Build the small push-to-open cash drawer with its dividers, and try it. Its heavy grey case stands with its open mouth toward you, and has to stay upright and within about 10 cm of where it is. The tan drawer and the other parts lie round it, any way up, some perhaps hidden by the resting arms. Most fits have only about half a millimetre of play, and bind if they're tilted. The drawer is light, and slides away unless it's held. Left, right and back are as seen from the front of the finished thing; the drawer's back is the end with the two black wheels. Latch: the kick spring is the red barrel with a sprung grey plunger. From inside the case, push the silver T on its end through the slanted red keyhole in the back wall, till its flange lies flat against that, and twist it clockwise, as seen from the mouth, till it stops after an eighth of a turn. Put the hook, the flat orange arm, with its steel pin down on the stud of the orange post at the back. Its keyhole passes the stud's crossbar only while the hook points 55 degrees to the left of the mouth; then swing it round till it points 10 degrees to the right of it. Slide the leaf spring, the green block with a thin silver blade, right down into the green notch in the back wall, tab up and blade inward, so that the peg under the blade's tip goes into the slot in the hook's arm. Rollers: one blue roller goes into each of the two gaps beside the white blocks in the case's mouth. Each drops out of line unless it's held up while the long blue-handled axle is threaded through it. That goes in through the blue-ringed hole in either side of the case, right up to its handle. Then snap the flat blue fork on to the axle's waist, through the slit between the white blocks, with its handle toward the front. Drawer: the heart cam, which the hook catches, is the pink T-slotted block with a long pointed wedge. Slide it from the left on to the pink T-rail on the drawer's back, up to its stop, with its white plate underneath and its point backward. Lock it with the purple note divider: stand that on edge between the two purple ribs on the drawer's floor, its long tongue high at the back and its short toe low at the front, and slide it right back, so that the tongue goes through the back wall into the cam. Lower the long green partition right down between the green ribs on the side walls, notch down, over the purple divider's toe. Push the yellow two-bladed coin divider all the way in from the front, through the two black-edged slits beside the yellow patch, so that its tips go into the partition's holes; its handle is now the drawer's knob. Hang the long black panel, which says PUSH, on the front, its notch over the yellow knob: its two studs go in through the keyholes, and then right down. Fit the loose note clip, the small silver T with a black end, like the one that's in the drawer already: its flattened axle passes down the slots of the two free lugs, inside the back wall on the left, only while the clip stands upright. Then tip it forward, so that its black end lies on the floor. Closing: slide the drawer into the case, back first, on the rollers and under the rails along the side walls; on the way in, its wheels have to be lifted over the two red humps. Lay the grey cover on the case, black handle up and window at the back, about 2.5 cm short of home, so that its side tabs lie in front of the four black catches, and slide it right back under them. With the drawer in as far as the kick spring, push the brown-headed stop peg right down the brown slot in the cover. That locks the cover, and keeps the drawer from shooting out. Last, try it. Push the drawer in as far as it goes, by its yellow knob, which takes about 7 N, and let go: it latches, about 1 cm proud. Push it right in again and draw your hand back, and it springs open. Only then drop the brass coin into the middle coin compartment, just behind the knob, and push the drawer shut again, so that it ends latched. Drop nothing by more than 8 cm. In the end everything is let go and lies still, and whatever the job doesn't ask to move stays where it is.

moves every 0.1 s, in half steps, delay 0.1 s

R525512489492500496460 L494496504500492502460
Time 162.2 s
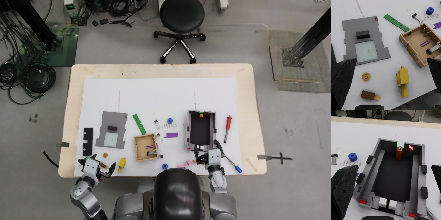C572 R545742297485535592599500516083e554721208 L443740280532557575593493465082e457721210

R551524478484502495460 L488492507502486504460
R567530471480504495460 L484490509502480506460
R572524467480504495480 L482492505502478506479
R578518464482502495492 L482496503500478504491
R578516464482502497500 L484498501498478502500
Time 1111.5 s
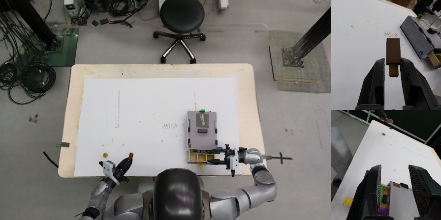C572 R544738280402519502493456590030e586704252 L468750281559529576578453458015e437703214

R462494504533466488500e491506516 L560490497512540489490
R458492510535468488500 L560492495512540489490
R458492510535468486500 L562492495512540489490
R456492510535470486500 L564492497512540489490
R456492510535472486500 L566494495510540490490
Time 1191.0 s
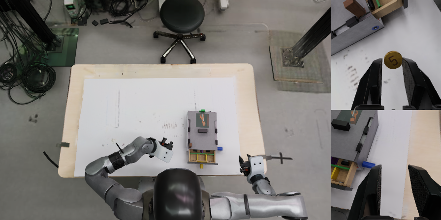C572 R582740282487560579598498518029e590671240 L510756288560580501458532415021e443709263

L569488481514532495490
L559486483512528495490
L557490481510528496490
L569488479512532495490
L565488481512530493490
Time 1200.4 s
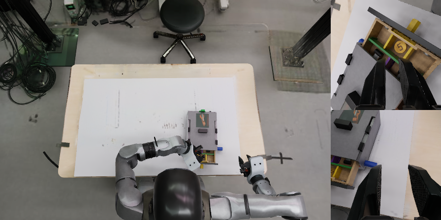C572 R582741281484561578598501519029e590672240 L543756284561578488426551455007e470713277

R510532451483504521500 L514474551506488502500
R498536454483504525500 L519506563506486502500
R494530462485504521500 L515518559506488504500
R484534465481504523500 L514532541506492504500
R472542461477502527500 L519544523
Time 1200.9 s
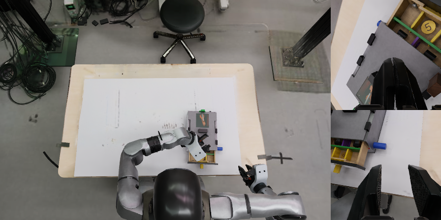C572 R582747272474565571596520517029e591676240 L546753295561579496429552452000e475709279

R454548462476504533500 L513538511
R448546464478504533500 L500522508
R437544471478504535500 L496508502
R429540479480504535500 L496506500
R451526486485502523500 L498506500
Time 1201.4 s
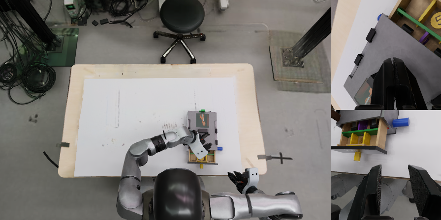C572 R571756266459567562589545511029e592683240 L549758297560580498430552452000e479710279

R448522492487502523500 L498504500
R442522497487504523500 L498506500
R436524499487504525500 L498504498
R446520499489504521500 L498504498
R456516500493502516500 L498504498
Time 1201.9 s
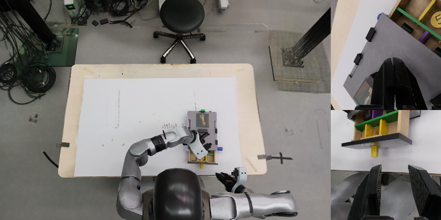C572 R559761266449564557580560505029e592689240 L548758297560580498430552452000e479710279

R464512502495502512500 L498504498
R468510502494502510500 L500504498
R474508501494502508500e499512488 L500504498
R476506501496500508500e499510486 L498504500
R478502503498500508500 L498504500
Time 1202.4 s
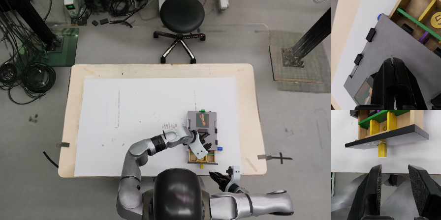C572 R554764266446563556576565501029e592693240 L549758297560580498430553452000e479710279

R474500507500498508500 L498504500
R480504499498498506500 L498504500
R478504497496498506500 L498504498
R482502499498498506500 L498504498
R488500499
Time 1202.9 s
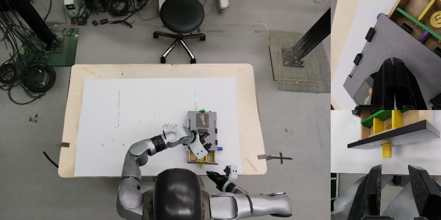C572 R551765267444561555574568500029e592695239 L548758297560580499429552453000e479710279

R490500498
R492500498
R492500498
R492498498
R492498498
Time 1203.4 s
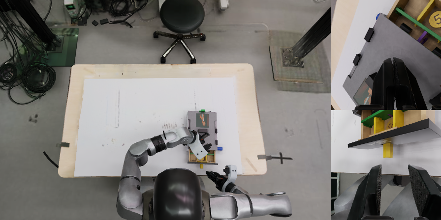C572 R550765267443561555573568501029e591695239 L548758297560580499429552453000e479710279

R492498498
R494498498
R494498498
R494498498
R494498498
R494498498
R494498498
R496500498
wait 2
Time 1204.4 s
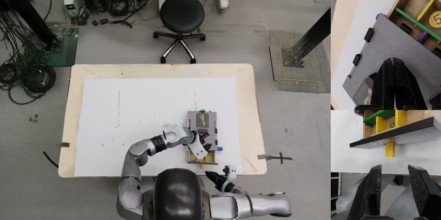C572 R549764267442560555572569500029e591695239 L548758297560580499429552453000e479710279

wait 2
L500510500
L502518500498500500500
L500522500
L500518500
L496516500
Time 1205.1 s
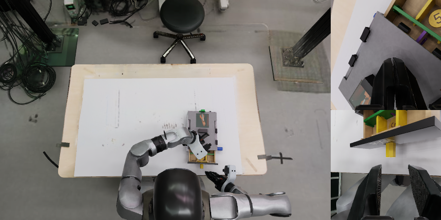C572 R549765267442560555572569501029e591695239 L548761297560580498429552452000e480711278

L494514500
L494512498
L492514498
L490516496
L486520497
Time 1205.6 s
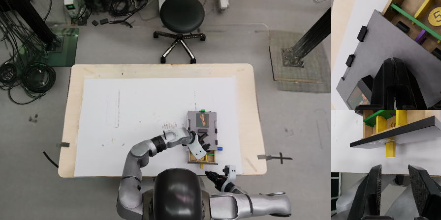C572 R549765267442560555572569501029e591695239 L548762297562579498430554453000e480711278

L486520497
L486520495498498506500
L486520497498498506500
L488518495496500506500
L488518495496500508500
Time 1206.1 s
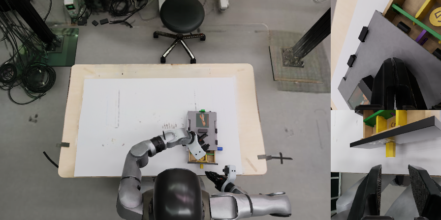C572 R549765267442560555572569501029e591695239 L548762297563577499431556453000e479711278

L486520495496498508500
L486520497496498508500
L486518495496498508500
L486520495496498508500
L488518495496498508500
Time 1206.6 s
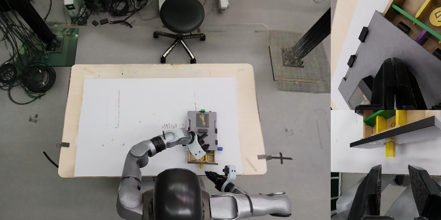C572 R549765267442560555572569501029e591695239 L548762297564577499431556453000e479711278

L488518495496500508500
L486520495496500508500
L486520497496498508500
L486518495496498508500
R490508508 L486520497496498508500
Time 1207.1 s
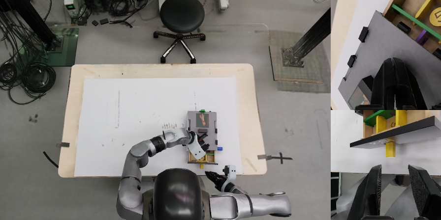C572 R549765267442560555572569501029e591696239 L548762297564577498431556453000e479711278

R481516515 L486518495496498508500
R485514515 L486520495496498508500
R487512515 L488518495496498508500
R489510517 L486518495496500508500
R487510517 L486520495496500508500
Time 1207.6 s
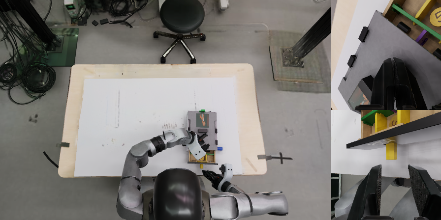C572 R545768269442560554572570500029e590699240 L548762297564577499431556453000e479712278

R493506514e498508490 L486520495496500508500
R493506512e497508486 L486520497496498508500
R493504518 L486520495496498510500
R493502518 L486518495496498510500
R495502514 L486520497496498510500
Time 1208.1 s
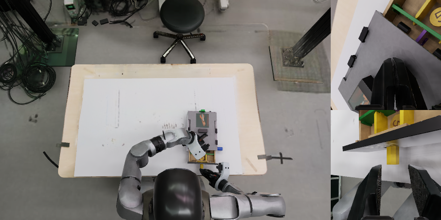C572 R544770270442561554572569500029e590701239 L548762297564577499431556453000e479712278

R493502514 L486520497496498508500
R495502512 L484520497496500508500
R496500510 L486518495496500508500
R500498508 L486518495496500508500
R498496508 L486520495496498508500
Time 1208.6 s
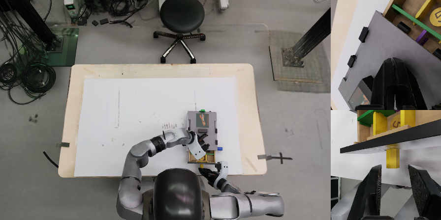C572 R543771271442561554572569500029e589702239 L549762297564577498431556453000e479711278

R498496508 L486520497496498510500
R498496508 L486520495496498510500
R498496508 L486520495496498508500
R498496508 L486518495496498508500
R498496508 L486518495496498508500
R498498508 L486518495496498508500
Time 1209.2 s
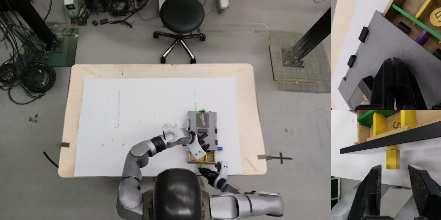C572 R543770271442561554572569500029e589702239 L549762297563577499431556453000e479711278

R498498506 L488518493496500508500
L488518493496500508500
L488518495496500508500
L486520495496500508500
R500500500500500500471 L484520497496498508500
R500500500500500500471 L486518497496498508500
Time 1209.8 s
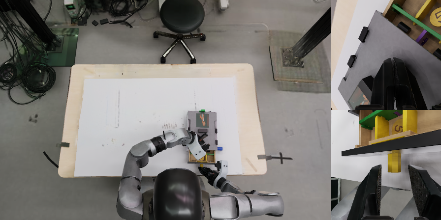C572 R543770272442560555572569500022e589702239 L549762297563577499431556453000e479711278

R500500500500500500484 L486520495496498508500
R502500500500500500487 L486520495496500508500
R500500500500500500487 L486518495496500508500
R500500500500500500487 L486520495496498508500
L486520495496498508500
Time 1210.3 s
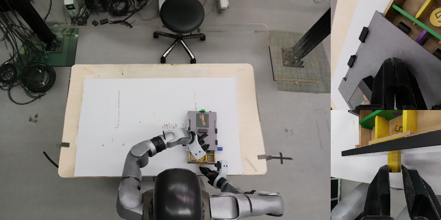C572 R543770272442560555572569500013e589702239 L549762297564577499431556453000e479711278

L486518495496498508500
L486518495496500508500
L486518495496500508500
L486520495496500508500
L486520495496498508500
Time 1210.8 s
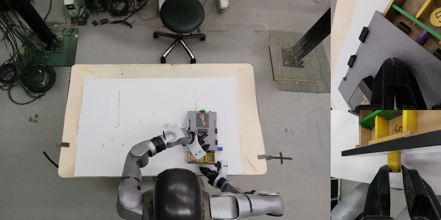C572 R543770272442560555572569500013e589702239 L549762297564577499431556453000e479711278

L486520495496498508500
L486518495496498508500
L488518495496500508500
L488518493496500508500
L486520495496498508500
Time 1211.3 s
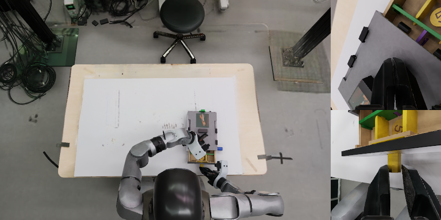C572 R543770272442560555572569500013e589702239 L549762297564577499431556453000e479712278

L486518495496498508500
L486518495496500508500
L488518493496500508500
R500494500496500500490 L486518495496500508500
R500490500494500500490 L486520495496498508500
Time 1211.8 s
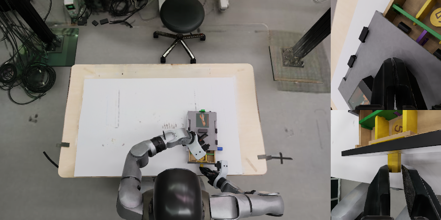C572 R543770272442560555572569500013e589702240 L549762297564577499431556453000e479712278

R498488502492500500490 L486518495496500508500
R500488506492500500490 L486518495496500508500
R499490514 L488518493496500508500
R501492520 L486520495496498508500
R501494528e500500496 L486520497496498508500
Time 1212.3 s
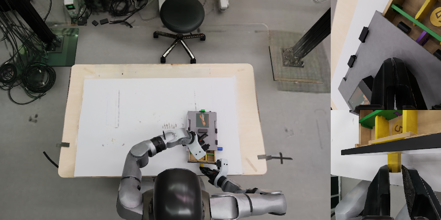C572 R543769272441564550573569498013e590699241 L549762297564577499431556453000e479712278

R502494536e500502496 L486518495496500508500
R504494542 L486518495496500508500
R504494550506502500490 L486518495496500508500
R504492550506504502490 L486520495496498508500
R504492552506504502490 L486520495496498508500
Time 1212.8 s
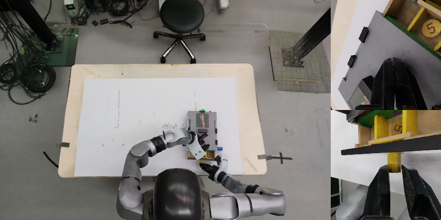C572 R543769276441565548573569497013e590700241 L549762297564577499431556453000e479712278

R504492550506504500490 L486518495496498508500
R504492548506504500490e498510498 L486518495496500508500
R504492542506504500490e498510492 L488518493496500508500
R506492542508504500490 L486518495496500508500
R504490544510502500490 L486520495496498508500
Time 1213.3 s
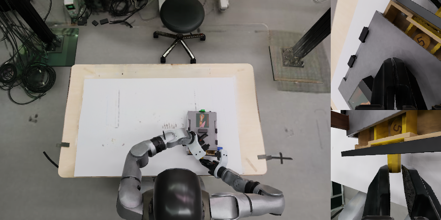C572 R543769281440565548572570495013e590701242 L549762297564577499432556453000e479712278

R504490542508504500490 L486520495496500508500
R506490542508504500490 L486518495496500508500
R504490542508504500490 L486520495496500508500
R504490536508504500490e496510494 L486520495496498510500
R503490530506504500490e498508490 L486520497496498510500
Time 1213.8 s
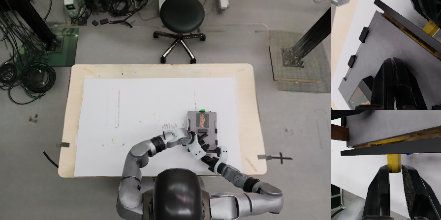C572 R543769285440564548572569496013e589702243 L549762297564577499432556453000e479712278

R505490526508504498490 L484520497496498510500
R505488526508504498490 L484520497496498510500
R503490524508504500490 L484518495496498508500
R503490524508504500490 L484520497496498508500
R503490524508504500490 L488518495496500508500
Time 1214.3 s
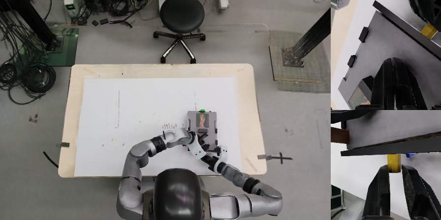C572 R543769285441565548572569496013e589703241 L549762297564577499431556453000e479712278

R503490524508504500490 L486518495496500508500
R503490524508504500490 L484520495496500508500
R503490524508504500490 L486518495496498508500
R503490522506504500490 L486518495496498508500
R503490522506504500490 L488518495496500508500
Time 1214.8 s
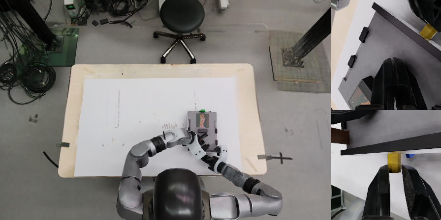C572 R543769286441565548572569496013e589703241 L549762297564577499432556453000e479712278

R505490522508504500490 L488518493496500508500
R503490522508504500490 L486520497496500508500
R503490522508504500490 L486520495496498510500
R503490522506504500490 L484520497496498510500
R503490522506504500490 L484520497496498510500
